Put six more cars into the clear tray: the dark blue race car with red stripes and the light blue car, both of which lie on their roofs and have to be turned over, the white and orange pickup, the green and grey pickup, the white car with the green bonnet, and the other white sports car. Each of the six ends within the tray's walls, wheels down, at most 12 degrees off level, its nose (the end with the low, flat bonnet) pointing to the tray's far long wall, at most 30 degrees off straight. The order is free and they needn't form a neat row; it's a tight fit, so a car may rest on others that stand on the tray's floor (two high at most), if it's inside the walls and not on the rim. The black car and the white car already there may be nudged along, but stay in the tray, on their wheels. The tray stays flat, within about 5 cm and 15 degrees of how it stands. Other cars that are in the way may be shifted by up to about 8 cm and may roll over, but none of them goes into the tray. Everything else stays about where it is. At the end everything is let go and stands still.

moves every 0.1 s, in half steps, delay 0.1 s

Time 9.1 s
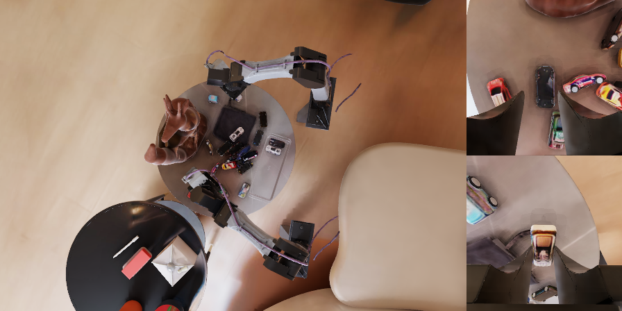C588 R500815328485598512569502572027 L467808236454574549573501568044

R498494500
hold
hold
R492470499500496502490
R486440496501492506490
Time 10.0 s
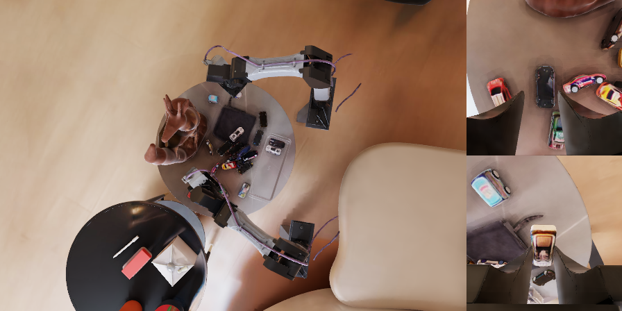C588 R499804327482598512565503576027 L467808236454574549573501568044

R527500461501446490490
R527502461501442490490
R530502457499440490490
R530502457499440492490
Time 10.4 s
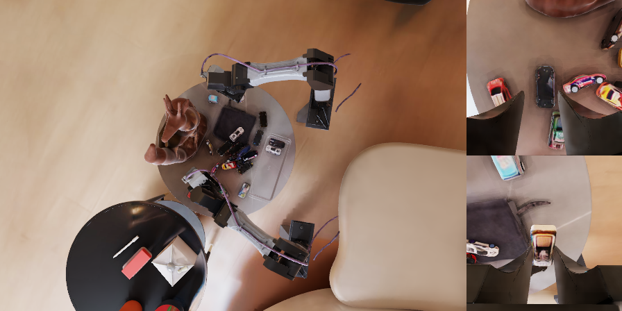C588 R502802322483598510541498591027 L467808236454574549573501568044

R530504457499440492490
R529504459499440492490
R529504459499440492490
R531504460499440492490
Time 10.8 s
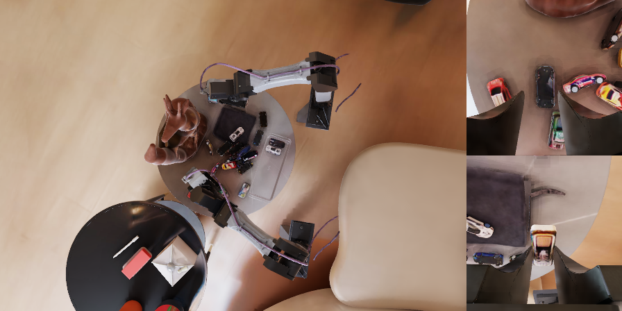C588 R505801317483598507518496598027 L467808236454574549573501568044

R532504458499438492490
R530504457499438492490
R529506459499440492490
R529506459499440492490
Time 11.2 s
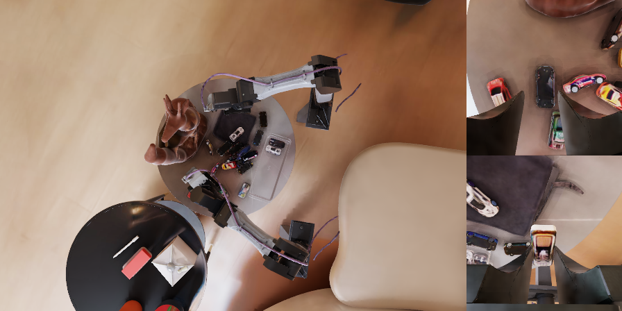C588 R508800311483599504489494599026 L467808236454574549573501568044

R531506460499440492490
R529506459499440492490
R531506460499440494490
R529506461499440494490
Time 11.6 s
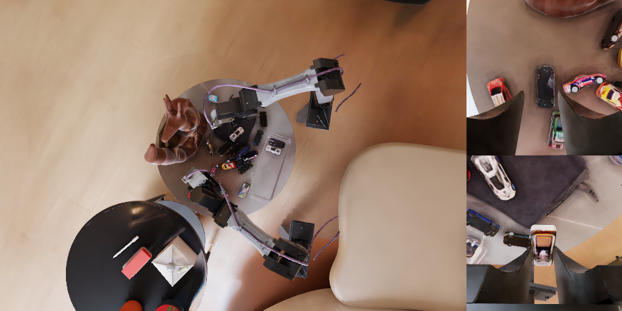C588 R511800305485599500458493590026 L467808236454574549573501568044

R531506462499440494490
R529506461499440492490
R531508460499438492490
R529508459499438494490
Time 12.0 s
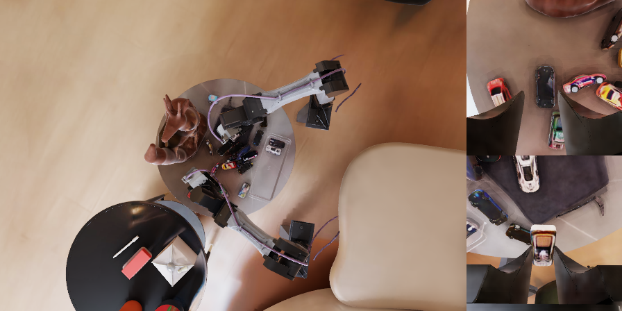C588 R513799300486599498436493577026 L467808236454574549573501568044

R531508460497440494490
R531508462497440494490
R531508462499440492490
R531508460499440492490
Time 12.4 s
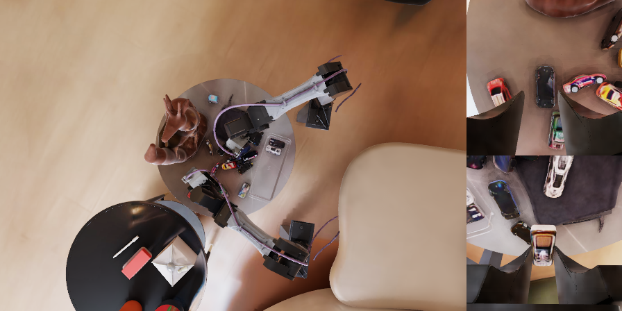C588 R516798294487599495417492555026 L467808236454574549573501568044

R531510460497440494490
R529508459497440494490
R531508462497440494490
R531510460497438494490
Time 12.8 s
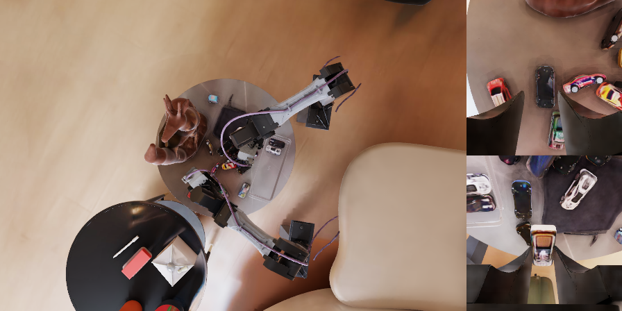C588 R519798287490599492404492525026 L467808236454574549573501568044

R533510460497440494490
R533510460497440494490
R533512460497440494490
R533512462497440494490
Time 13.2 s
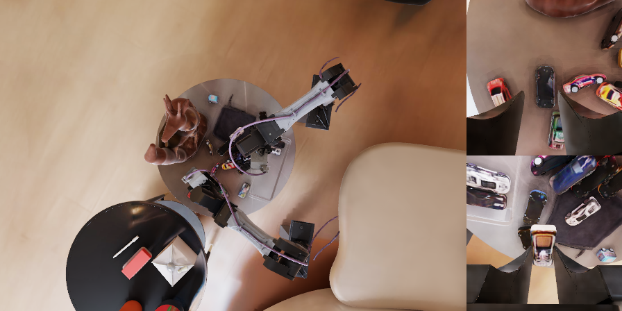C588 R521798282492599490400492500026 L467808236454574549573501568044

R533512462497438494490
R533512462497438494490
R535512462497438494490
R535512462497440494490
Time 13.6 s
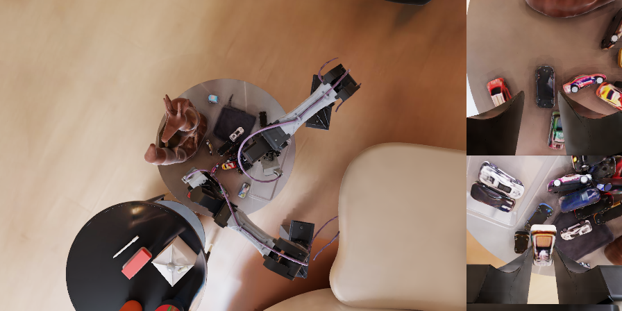C588 R524798276495599489404492472026 L467808236454574549573501568044

R535512462497440492490
R535512462497440494490
R533514460495438493490
R533520460497438492490
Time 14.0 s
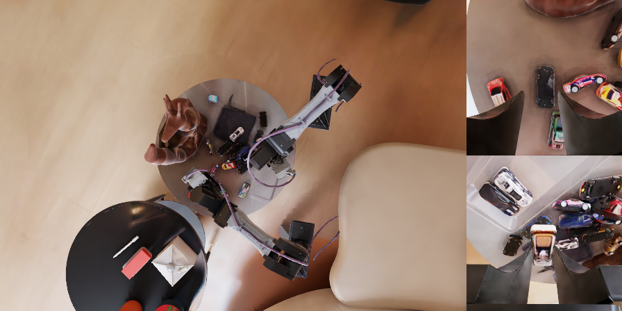C588 R528798271498599488416492446026 L467808236454574549573501568044

R535526460499438490490
R537528460499440490490
R535528460497440490490
R528520453495440491490
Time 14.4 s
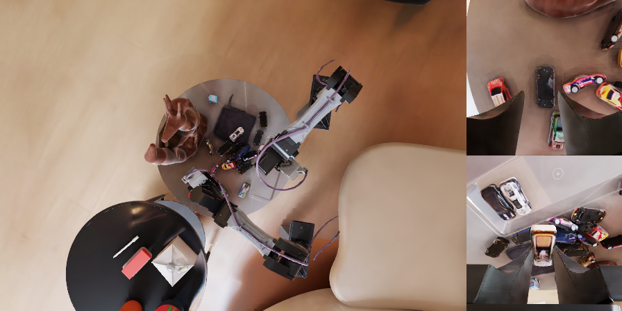C588 R531798265501599487436490424026 L467808236454574549573501568044

R523514448495442493490
R518514456495456493490
R513522463495466493490
R511530473497476494490
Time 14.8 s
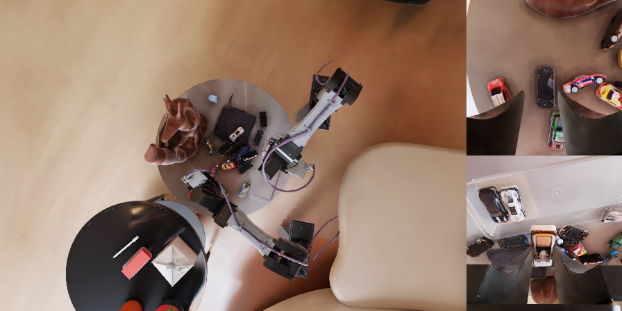C588 R533798260505599486457489410026 L467808236454574549573501568044

R517538480499480492490
R518542484501482490490
R523548491503484488490
R523548493504486486490
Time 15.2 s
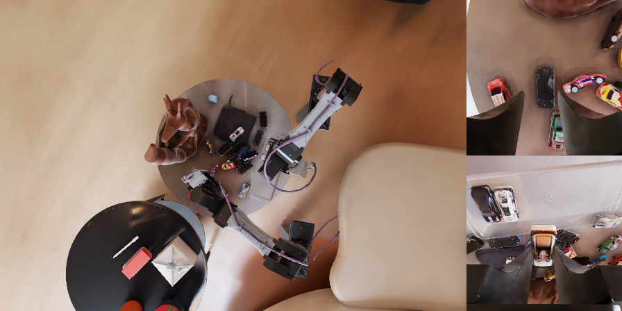C588 R533799258504599485464488408026 L467808236454574549573501568044

R525548497503490488490
R524548499502492488490
R524544501502494488490
R522536501502496488490
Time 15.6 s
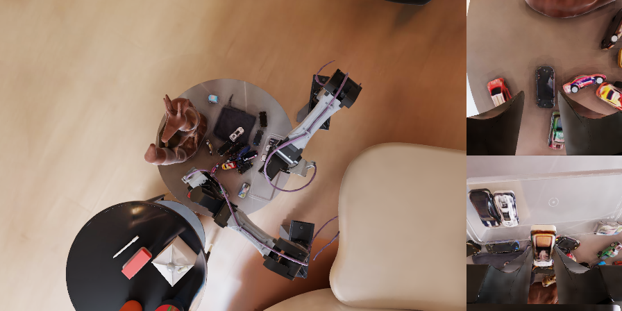C588 R534803258505599486466488407026 L467808236454574549573501568044

R518528498501496490490
R519526496501496490490
R517526496501496490490
R519526496501496490490
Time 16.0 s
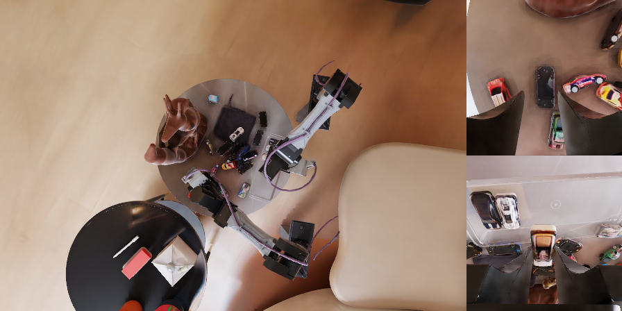C588 R535804258506599486466489407026 L467808236454574549573501568044

R516524498501496492490
R512518500501498494490
R506508499
hold
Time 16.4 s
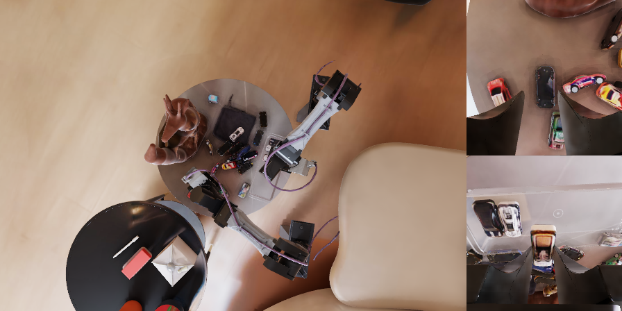C588 R537806258509599486467490406026 L467808236454574549573501568044

hold
hold
hold
R504524499505500493490 L503518504503496494500
R513548496508498483490 L505536509505494489500
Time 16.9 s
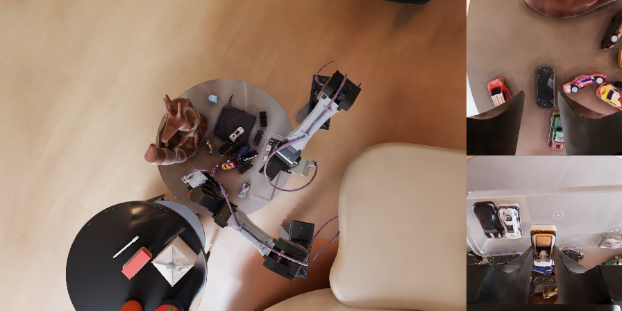C588 R537807258510599486467490406026 L467808236454574549573501568044

R511560495510498483490 L505546507503496488500
R505552495508500487490 L508546503499498490500
R501534494503500492490 L506536501499500492500
R499526496502500496490 L506530499499500494500
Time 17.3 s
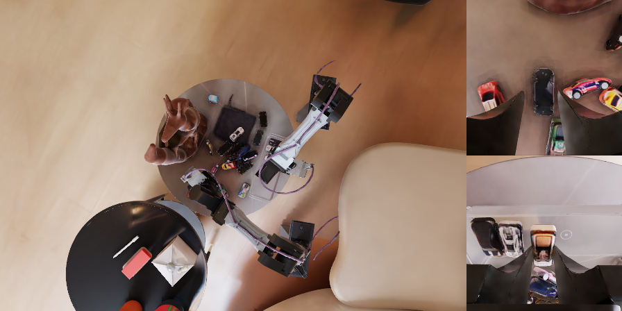C588 R539817258519598493467499406026 L467813237456576548572498569044

R499514506506500499490 L506530499
R502510518512500498490 L504528501499500496500
R502504516510500499490 L508528499499500494500
R500500514508500499490 L508528497497500494500
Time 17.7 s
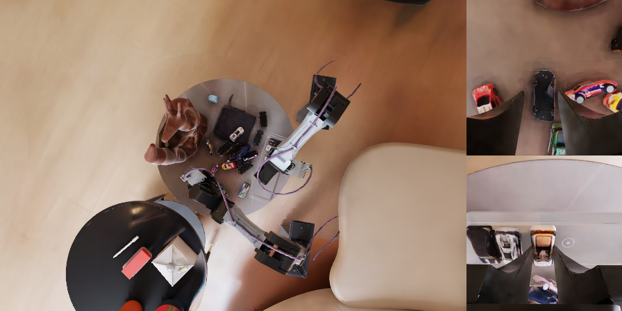C588 R539820258521598495467502406026 L466817237457576548573498569044

R497498510506500501514 L506520497
R497496508504500502506 L504516499
R495496507504500502505 L504512499501498496495
R495496507 L504510499501498496495
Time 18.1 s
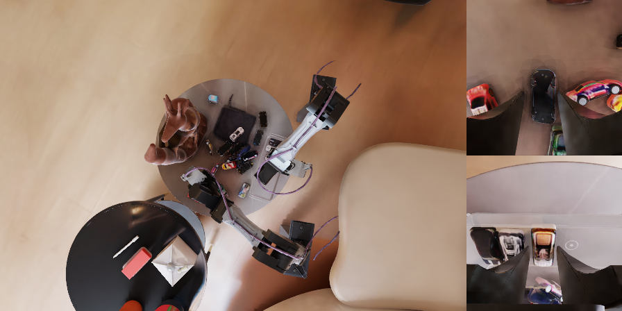C588 R540820259522597496467504406033 L467819237458578547573497569042

R495496507 L504508499
R495496507 L506508499
R494498503 L506506501
R496498501 L504506499
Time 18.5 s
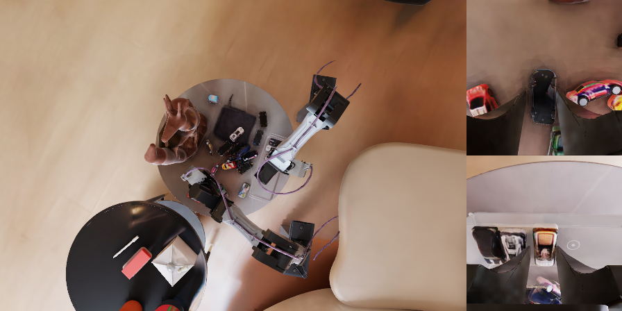C588 R540820259522597497467504406033 L467819237458578547572497569039

R494484499498500504500 L504506499500500498460
R494472497495500505500 L504506499500500498460
R495458495491500507500 L504504499500500500472
R493444493487500510500 L504504499500500500472
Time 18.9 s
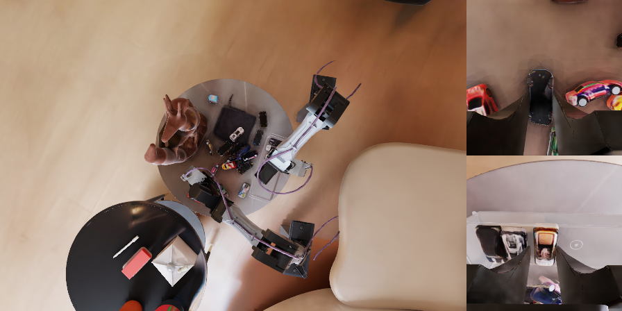C588 R540819260522598499468506406033 L467820237459578548572496569028

R491428491482500514500 L504504497498500500472
R493422491480500516500 L506506497
R487414488480504512500 L507494495
R482408484479506507500 L507482495500500500490
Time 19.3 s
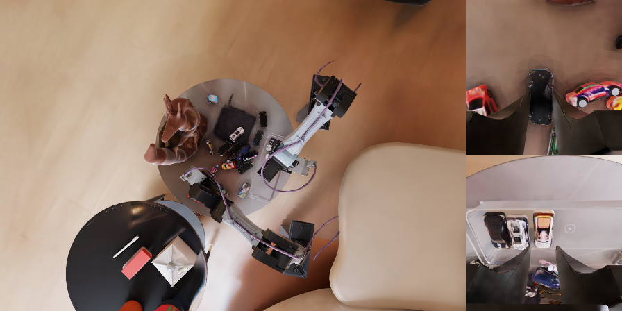C588 R540810260517598493467499405033 L467819237458577548572496569028

R475412477479508505500 L505476495
R478432479472516498540 L504452497503500506490
R485456494467524490540 L504430497505500509490
R488466498466526486538 L498402504511500511490
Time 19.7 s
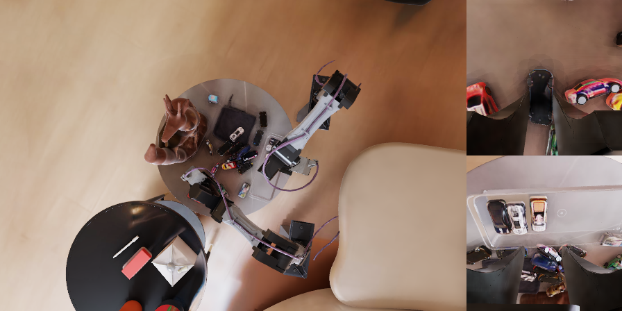C588 R537801260516597485463492407072 L468818237459578547572496569028

R494472497466526486516 L493382509515498512490
R499478494468524484509 L488374517517498510490
R505482495473518487500 L481390520515498512490
R501480496470522484500 L502414518522496503490
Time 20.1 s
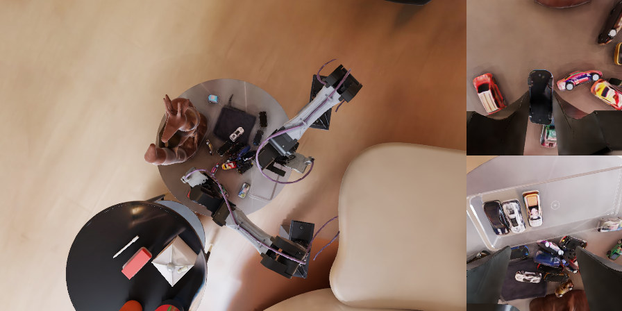C588 R535798261519594471452483414086 L469808237459576550572494570028

R496476498464528481500 L533440510528494487490
R492470499458534479500 L549446514537492478490
R494468497457534476500 L553450515543490475490
R499466494455532476500 L553452515546488474490
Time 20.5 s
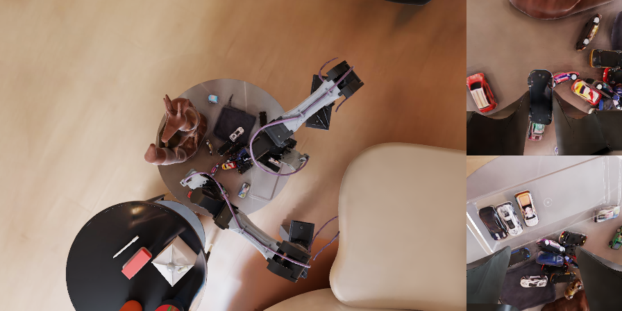C588 R533797262519588457441476423086 L473803239462573557569481570028

R497466494455532474500 L552450517546488472490
R499464494455534474500 L556450517546488470490
R497464496455534474500 L556448517548490468490
R499462496453534474500 L559450515548490468490
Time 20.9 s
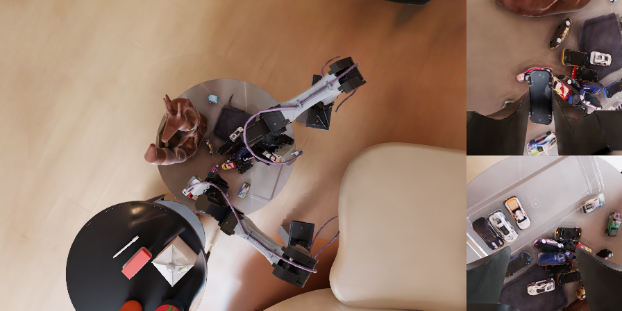C588 R530794263518577438427469440086 L480800242468564570560457568028

R499462496453532474500 L559450515547490466490
R501460496453532472500 L561452516547490466490
R500460498453532470500 L561452516547490464490
R502460500453532470500 L561454512545490463490
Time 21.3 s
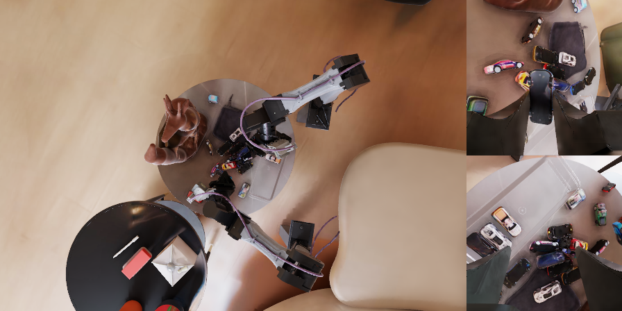C588 R526791264509559420414465464086 L489795246472548583546431556028

R504460501454530468500 L561456512543490461490
R506460501454530466500 L561456512543490461490
R508462503454530464500 L561458512543490459490
R511464507456528462500 L561468512542490457490
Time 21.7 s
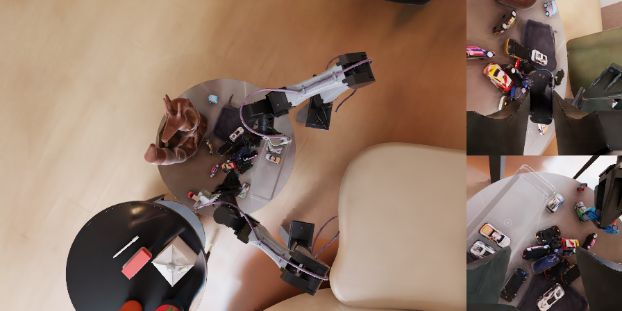C588 R523788264499543410408463484086 L495791247472534590534416542028

R513468508457528458500 L563478514540490453490
R513470510457526456500 L563478514538492452490
R517476512458526450500 L559478513538490452490
R517488512461526445500 L555482513536490452490
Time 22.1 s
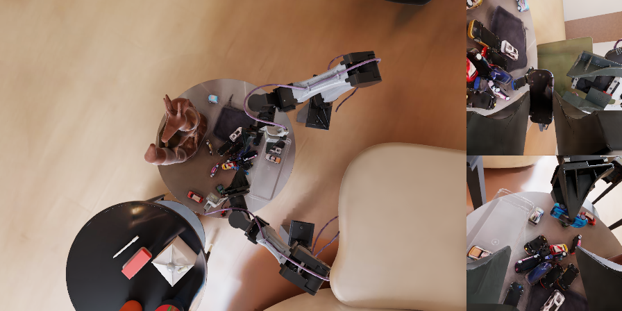C588 R519782265485521403406466507086 L504786249473516595518404521028

R513498512461526441500 L547490512535488450490
R513506512472518448500 L525498507521488458490
R502512512474520448500 L506504503510488469490
R492502513471526456500 L492500499504490484490
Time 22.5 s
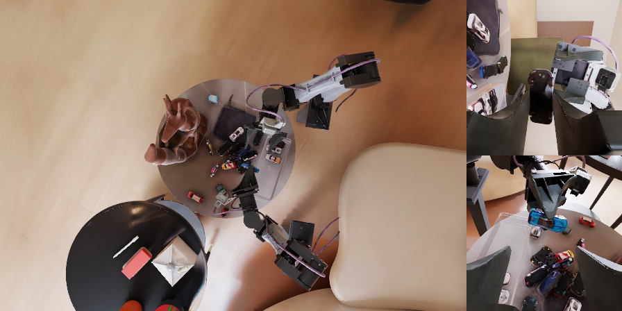C588 R520780265477504403404485522086 L512784252473505596497400505028

R485502504473526462500 L492498499503492494490
R482510498478524463500 L496500499500494498490
R483512494484518470500 L496500498500494498490
R489508489489512478500
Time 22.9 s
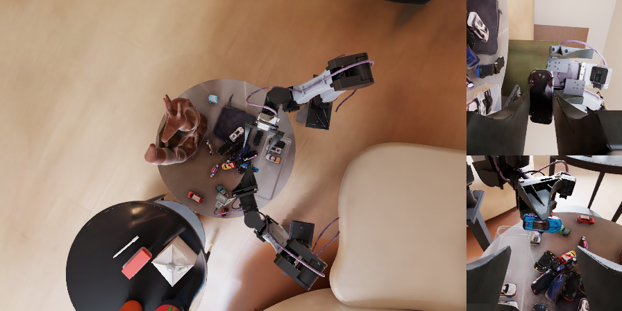C588 R518779266467497405405498533086 L511784251471505596494400504028

R494510487494508485500
R494510487495506489500 L500496500
R494506487497504494500 L502496500
R493504489499504496500 L502496500
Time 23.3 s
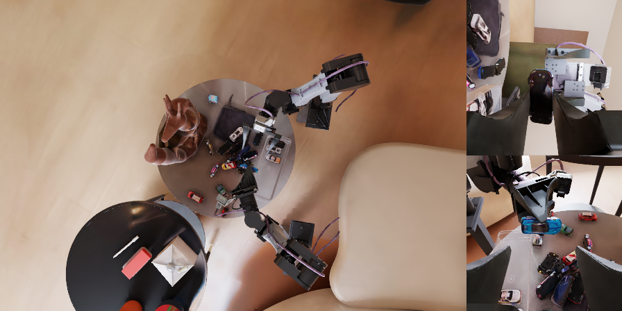C588 R517781263464497407407506536086 L511785251470506595493400504028

R495498491 L502496500
R495496495 L500494500
R494496497 L500494500
R494496497 L500494500
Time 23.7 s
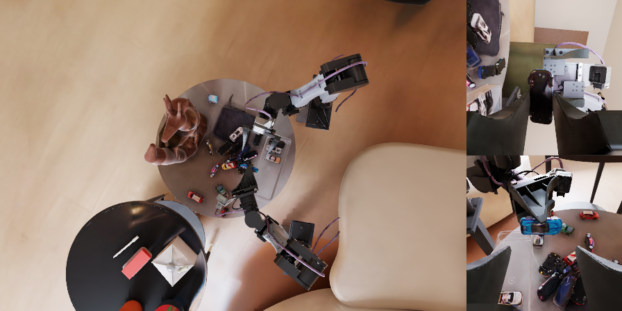C588 R517782263463497407407506536086 L511785251470506595493400504028

R496494498 L500496500
R496494498 L500496500
R496494498
R496494499
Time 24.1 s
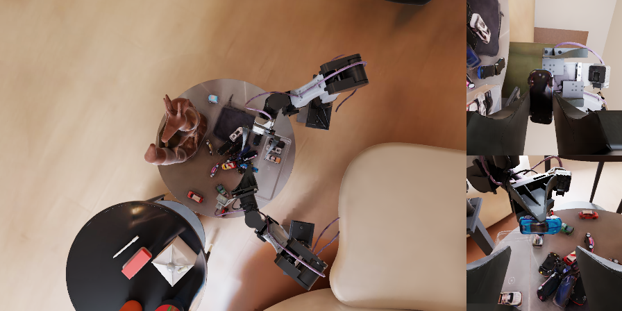C588 R517782262463498407407507537086 L511785251470506595494400504028

R496494499
R496494499
R496494499
R496494499
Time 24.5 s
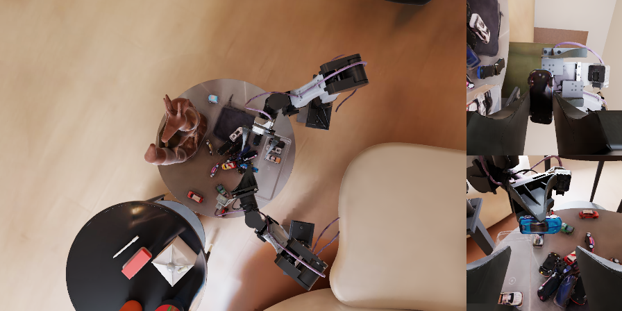C588 R517782262463498407407507537086 L511784251470505595494400504028

R496494499
R498494500
hold
hold
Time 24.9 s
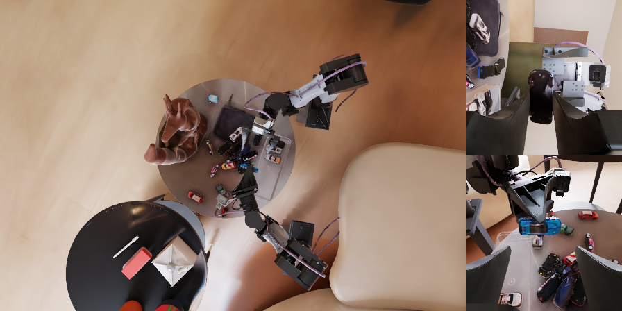C588 R516782262463497407407507537086 L511784251470505595494400504028

hold
R495502473498498502500
R492506449496496501500
R487516442
R484518452
R482512464
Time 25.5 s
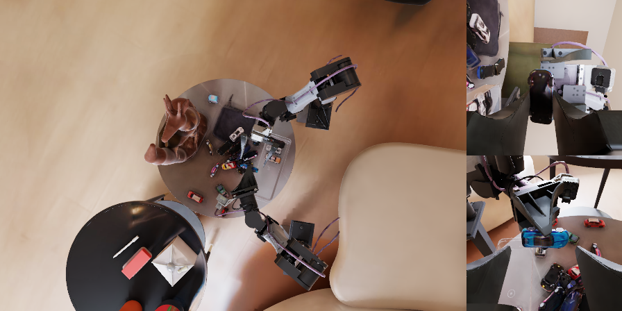C588 R515782254466495406406506533086 L511784251470505595494400504028

R484508470
R486508480
R490508487
R495506493500504500496
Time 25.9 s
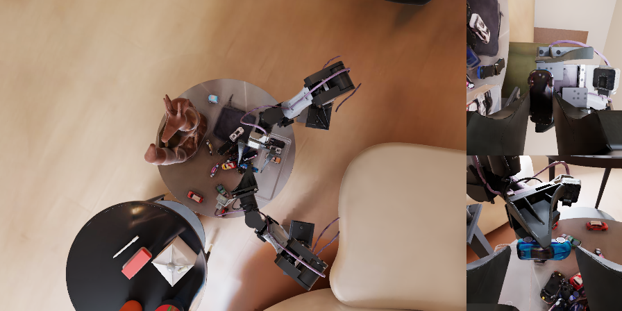C588 R513784249465495406406507535086 L511784251470505595494400504028

R499504496
R500504498
R500506500
R500506500
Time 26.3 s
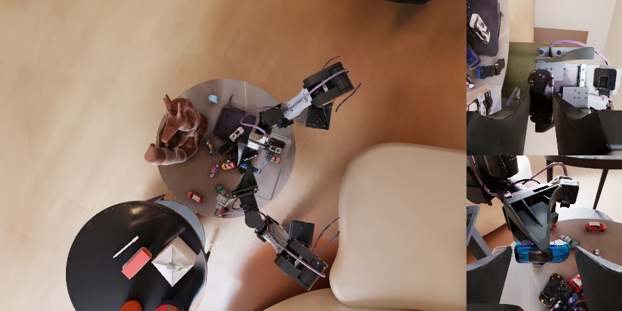C588 R512783249464495407407507536083 L511784251470505595494400504028

R502506498
R502506498502500498460
R502504500502500498460
R500504502502500500460
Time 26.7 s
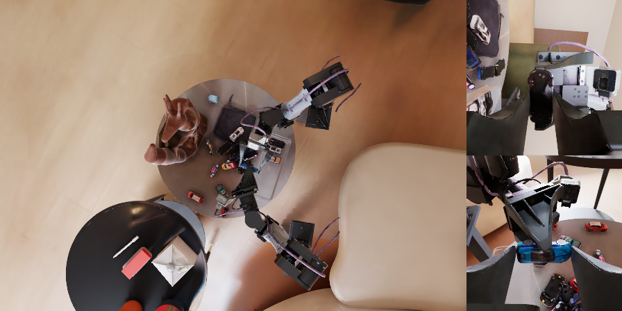C588 R513783249464495407407507535072 L511784251469505595494400504028

R500504502500500500460
R500504502500500500460
R500504502 L502498500500502500515
R500504502 L502498500500500500515
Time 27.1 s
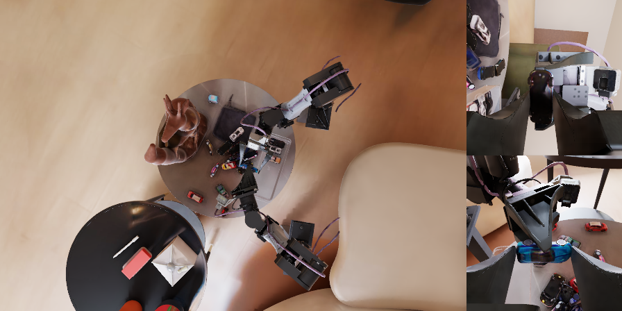C588 R513783249464495407407507535072 L511784251469505595494400504028

R500504502 L502498500500502500513
hold
L500504502
L500504502
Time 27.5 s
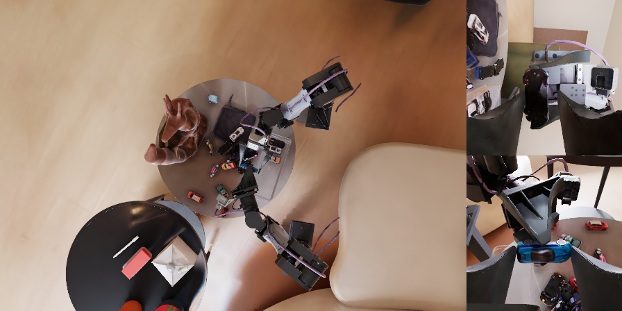C588 R513784249464495407407507535072 L511784251470505595495400503042

hold
R508506515502500498490 L491506489500498500500
R515512528503502494490 L483506476
R525510543503500494490 L479512457498498502500
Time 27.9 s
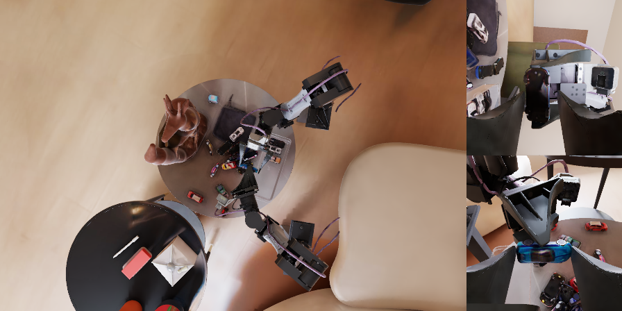C588 R513784249464495407407507536072 L511784251470505595495400503042

R531506556503500492490 L477520441498498504500
R531496528515496494490 L475510442492498503539
R531484496527492497490 L478506449486500498539
R530480484534490504490 L481500461476498497522
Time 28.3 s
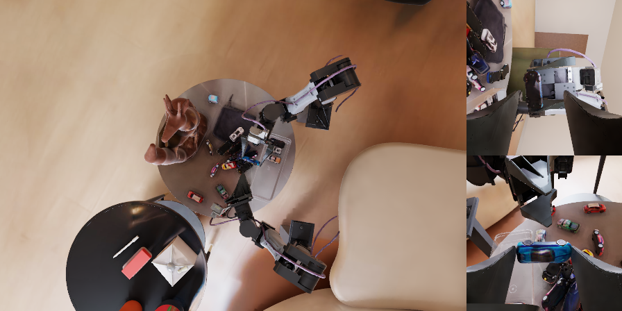C588 R517790256462510408410517539072 L505786241467510594492401508080

R519468478534490514490 L479488475471496502500
R514474482536492517490 L474488483465494508500
R510480485536494515490 L468490484462490511500
R508490487539496511490 L458496483460486511500
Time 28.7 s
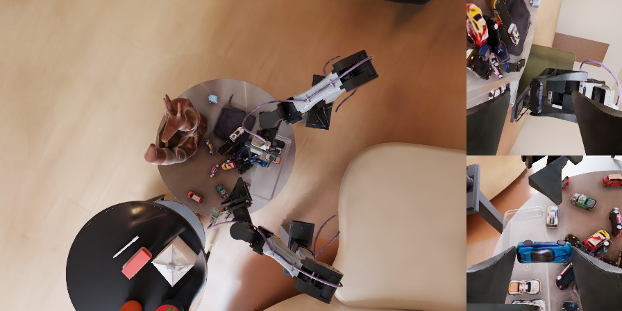C588 R523792254469531410408514536072 L504787238469529591483405524081

R506496487539496509490 L452500482456482511500
R506494487539496507490 L450512484455482506500
R506494487539496507490 L450520484453482504500
R504496486542496505490 L452520484451484504500
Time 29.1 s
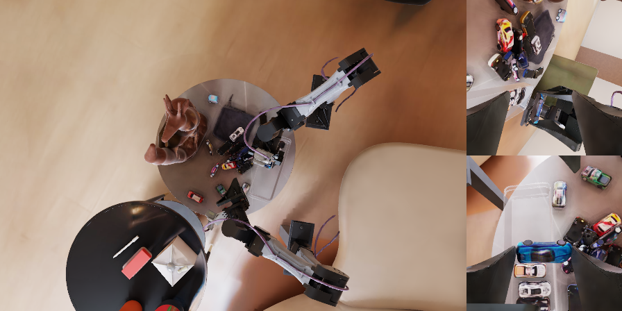C588 R527795253474554420407510536072 L500789235465551579476414545081

R506504487542498503490 L452526482449484502500
R505506489542498501490 L452528482448482499500
R507506489542498499490 L452528480448482499500
R507504489540498499490 L452528480448482499500
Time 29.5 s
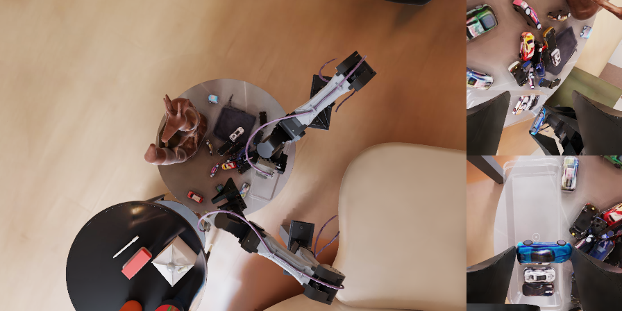C588 R531799252480574436406505535072 L496791233465570562469429563081

R510504487540498499490 L450528478448482497500
R510506487540498499490 L453528476448482497500
R510508487539500497490 L453528476448482497500
R505512489530502500490 L463532473452484498500
